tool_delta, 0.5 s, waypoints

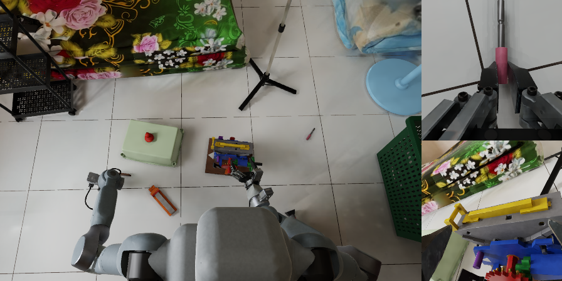R 138 1243 334, -29 29 91, 90 40 17, 100. L -575 1494 259, -44 89 9, 21 1 98, 11. Camera 1515, 0 95 32, 100 0 0

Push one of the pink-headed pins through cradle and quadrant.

R478455456524501437501 L402541369462484527489
